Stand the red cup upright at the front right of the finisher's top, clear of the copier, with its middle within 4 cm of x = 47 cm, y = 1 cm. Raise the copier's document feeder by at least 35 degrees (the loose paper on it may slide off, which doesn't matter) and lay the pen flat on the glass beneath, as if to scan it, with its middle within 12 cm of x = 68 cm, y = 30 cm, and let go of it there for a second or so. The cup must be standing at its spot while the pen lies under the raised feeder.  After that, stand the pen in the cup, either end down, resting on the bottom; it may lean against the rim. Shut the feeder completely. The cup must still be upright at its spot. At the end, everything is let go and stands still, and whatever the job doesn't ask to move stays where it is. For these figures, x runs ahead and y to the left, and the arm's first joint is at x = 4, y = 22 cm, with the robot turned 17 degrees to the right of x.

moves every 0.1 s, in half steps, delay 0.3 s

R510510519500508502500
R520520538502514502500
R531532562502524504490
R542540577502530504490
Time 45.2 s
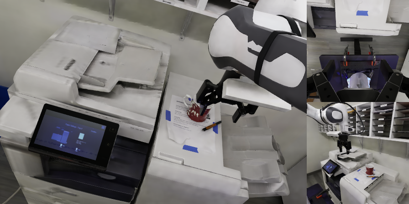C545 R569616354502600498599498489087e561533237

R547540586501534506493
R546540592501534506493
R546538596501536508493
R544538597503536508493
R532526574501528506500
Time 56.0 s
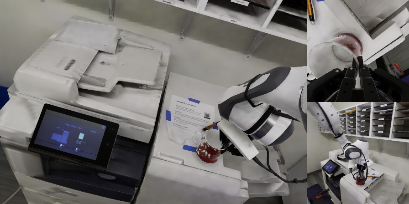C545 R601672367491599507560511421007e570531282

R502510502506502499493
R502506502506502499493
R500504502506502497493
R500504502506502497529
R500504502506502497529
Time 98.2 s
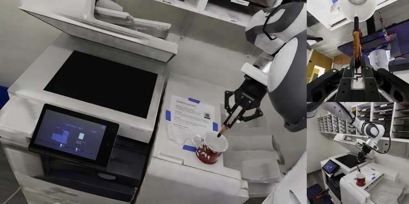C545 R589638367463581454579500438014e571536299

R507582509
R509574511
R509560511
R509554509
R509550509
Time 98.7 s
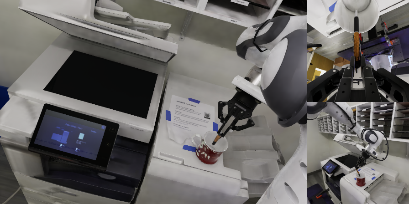C545 R589650367463581454577499437014e571538302

R507542509
R507540507502494502490
R507536507502494502490
R507534507
R507532507
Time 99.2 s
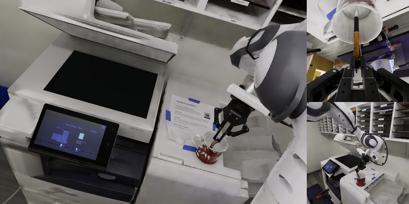C545 R589657367463581453577499437014e571540305

R507532507
R507526507
R509526507
R509526507
R507522507
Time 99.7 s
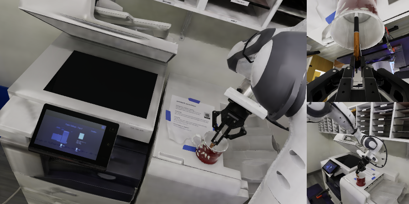C545 R589660367463581453578499437014e571541307

R507520507
R507520507502496502519
R507520507502496502519
R507520507502496502519
R508516505502496502512
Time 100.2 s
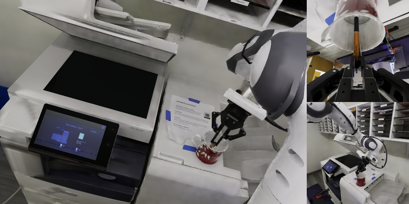C545 R589661367463581453578499437014e571542308

R506508505
R504500504
R503494506
R503492506
R502494504
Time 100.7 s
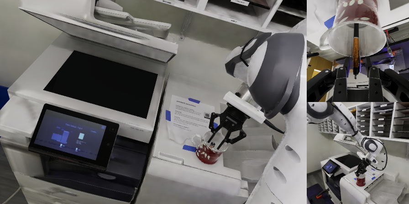C545 R590665367463580453579500438034e571543309

R502494500
R500496498
R500498496
R498498496
R498498496
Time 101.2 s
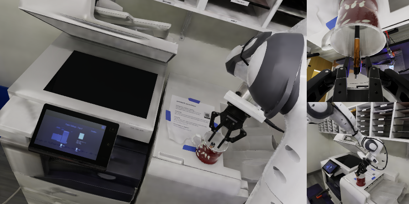C545 R590664368463581454579501438034e571543309

R498498496
R498498498
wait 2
R505474507
R513450513
R506420535492508501507
R497400550487518505507
R479404564479530506506
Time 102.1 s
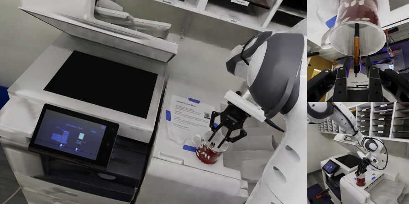C545 R590662369463580453579501438034e572543309

R468422573473538509500
R461442576467542508500
R459458580463542510500
R457462582461542510500
R457460584461544510500
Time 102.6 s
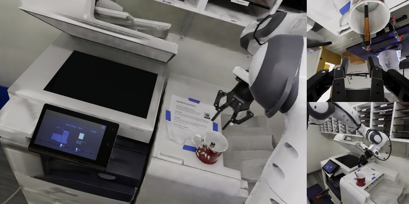C545 R586643377449572453568499427042e573546312

R457456584463544510505
R457452582463544510505
R457450580463542510505
R457448580461542510500
R455448580460542512500
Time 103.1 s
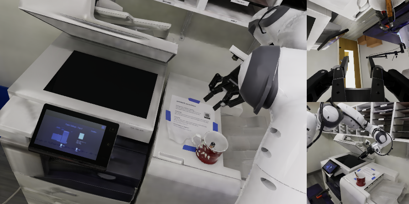C545 R575632392429555456544487411047e578555322

R455450580460544512500
R455450578460544512500
R453448577460544512500
R451446575460542512500
R449446575460542512500
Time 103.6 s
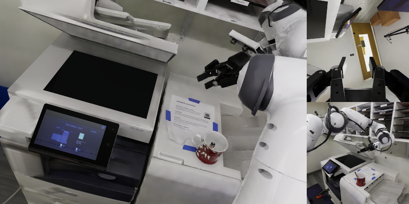C545 R567623404415540466524473407048e581560326

R449450579458544512505
R449450581458546512505
R447450579458548512505
R444448574458548514500
R429458559465542510500
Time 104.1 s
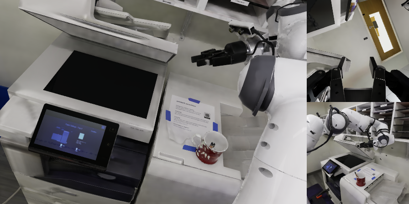C545 R559611418405526482505455411054e581560326

R419468543471534507500
R421482527475524503500
R424496514480516500500
R435506503484510498500
R446512500488508497500
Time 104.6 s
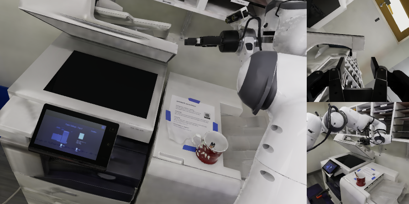C545 R548603430402518498491442419055e578558324

R454514499488508497500
R462512498490508497500
R468512495490506495500
R473514493491504493500
R473516491489504491500
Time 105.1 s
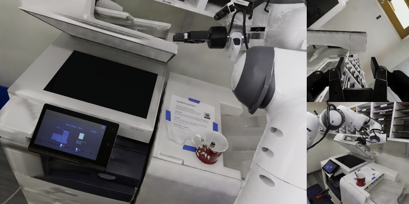C545 R539604431402518498490440421055e574555323

R473520489489502489500
R473524487489500487500
R479522488489502487500
R485520488489502489500
R491516491491504489500
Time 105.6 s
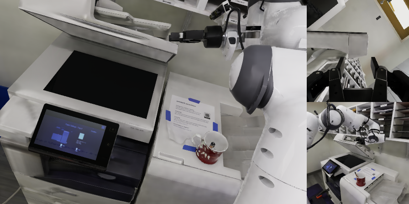C545 R536604430402519497491440421055e573555323

R493516491491504491500
R493516491491504491500
R493516491491504491500
R491512491493504493500
R493506491494502495500
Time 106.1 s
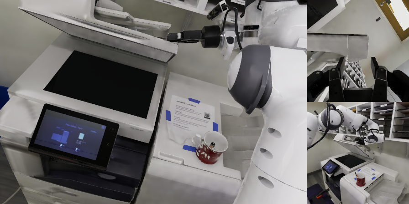C545 R535606430402521496490439422055e572554323

R495502493
hold
hold
hold
R502502502
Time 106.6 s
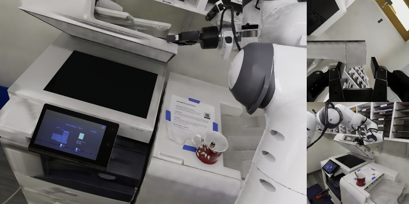C545 R534607429403524497487437424055e572553321

R502502504
R502500504
R502500504
R502500504
R502500504
R502500504
R502500504
R502500504
R502500504
R502500504
R502500504
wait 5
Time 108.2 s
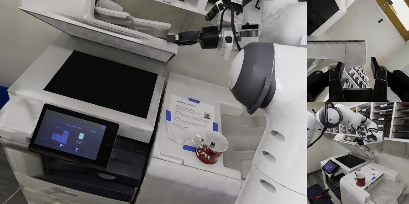C545 R534607429403524497487437424055e572553321

hold
hold
R500498498500500500460
R500498496500500500460
R500498496500500500460
